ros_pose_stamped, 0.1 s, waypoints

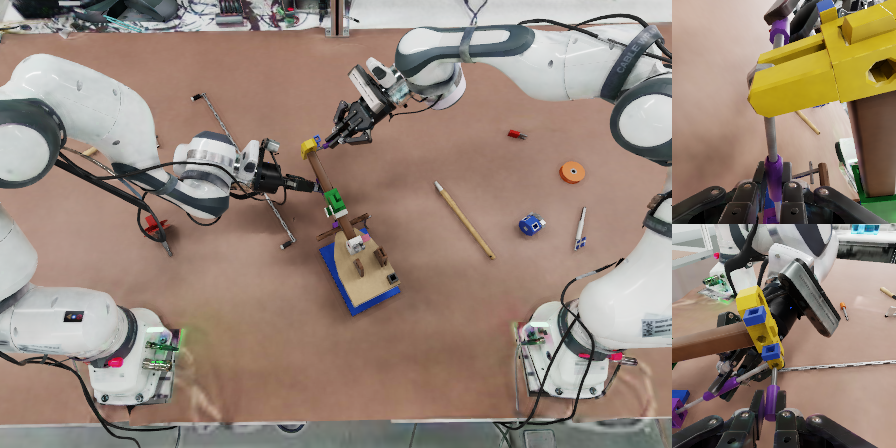R 450 26 178, -41 76 -51, 88 47 -1, 11. L 350 57 113, -5 -94 -35, -50 -28 82, 13. Camera -85 18 1042, 34 0 -94, -1 -100 -1
right_pose: {position: {x: 0.4501, y: 0.0257, z: 0.1777}, orientation: {x: -0.448, y: -0.744, z: -0.251, w: 0.427}}
right_gripper: {position: 0.0111}
left_pose: {position: {x: 0.3498, y: 0.0566, z: 0.1131}, orientation: {x: 0.790, y: -0.226, z: 0.127, w: 0.556}}
left_gripper: {position: 0.0127}

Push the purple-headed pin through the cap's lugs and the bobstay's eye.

right_pose: {position: {x: 0.4446, y: 0.0356, z: 0.1778}, orientation: {x: -0.446, y: -0.746, z: -0.246, w: 0.429}}
right_gripper: {position: 0.0000}
left_pose: {position: {x: 0.3498, y: 0.0573, z: 0.1150}, orientation: {x: 0.791, y: -0.235, z: 0.136, w: 0.549}}
left_gripper: {position: 0.0000}
